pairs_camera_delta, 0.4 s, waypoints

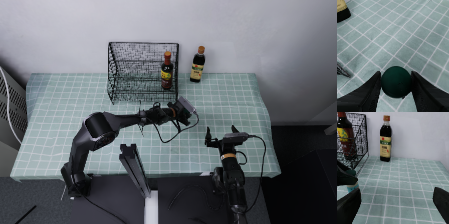R 223 74 853, -3 -71 71, 100 -7 -4, 100. L 88 3 982, 57 -4 82, 61 69 -39, 38. Camera 937, 2 -51 -86

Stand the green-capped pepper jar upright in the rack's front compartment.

R: position x=+0 y=+0 z=+0 | L: position x=-122 y=-87 z=-79 rotation rx=+0.0 ry=-5.9 rz=-10.5 grip=-38
